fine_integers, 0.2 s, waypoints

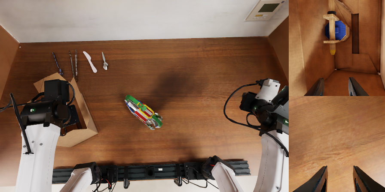R 281 -402 206, 66 -22 -71, -33 -95 -1, 30. L 211 341 200, 13 41 -90, 38 -86 -34, 28. Camera 67 31 793, 36 -2 -93, -3 -100 0
28067,-40245,20629,27652,-4680,11338,3006,21109,34149,20043,-26879,-4978,-2929,2823

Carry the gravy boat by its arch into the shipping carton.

28037,-40235,20602,27647,-4675,11327,3004,22511,31060,25906,-26340,-6074,-4663,2962
